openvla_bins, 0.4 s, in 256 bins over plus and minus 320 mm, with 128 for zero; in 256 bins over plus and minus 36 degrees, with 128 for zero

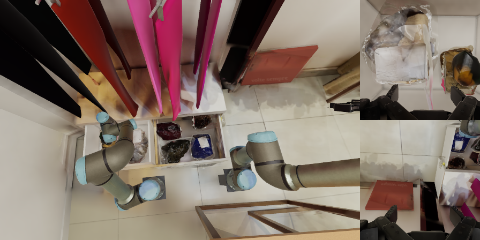R 660 -67 721, -4 -17 98, -99 14 -2, 88. L -496 81 1421, 0 32 95, -100 9 -3, 87. Camera 1764, 0 -32 -95

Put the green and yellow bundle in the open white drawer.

128 128 128 128 128 128 255 74 143 155 128 128 128 255
